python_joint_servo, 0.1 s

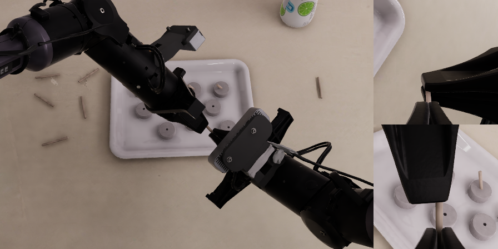R joints 45 97 -23 0 -33 -14, 262 -55 105, 62 57 -54, 76 -61 22, 2. L joints -32 113 -78 -50 62 37, 276 -21 126, -24 -66 -71, -57 -49 65, 2. Camera 6 -1 696, 42 -1 -91, 4 -100 3
right.servo_j([0.778, 1.685, -0.398, 0.002, -0.583, -0.243])
right.gripper.move(0.002)
left.servo_j([-0.557, 1.976, -1.363, -0.874, 1.077, 0.654])
left.gripper.move(0.002)

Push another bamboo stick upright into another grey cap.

right.servo_j([0.784, 1.685, -0.399, 0.012, -0.582, -0.247])
right.gripper.move(0.000)
left.servo_j([-0.559, 1.971, -1.370, -0.865, 1.077, 0.645])
left.gripper.move(0.000)
